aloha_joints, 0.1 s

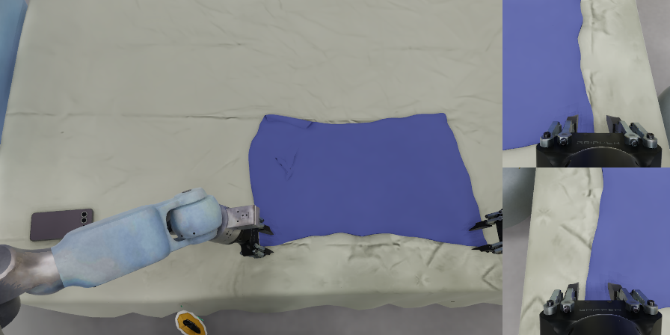R joints -37 24 4 59 -1 22 -82, 382 -543 27, 1 34 -94, 100 -1 1, 43. L joints -2 -56 61 -96 -35 39 32, 389 -62 26, -2 -50 -86, -100 2 0, 42. Camera 169 -9 1122, 35 -1 -94, -3 -100 0
[-0.031, -0.972, 1.072, -1.675, -0.609, 0.681, 0.551, 0.40, -0.648, 0.419, 0.062, 1.031, -0.020, 0.382, -1.423, 0.41]

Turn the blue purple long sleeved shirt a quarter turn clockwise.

[-0.040, -0.997, 1.113, -1.647, -0.642, 0.657, 0.510, 0.41, -0.614, 0.403, -0.040, 1.023, 0.013, 0.383, -1.368, 0.41]
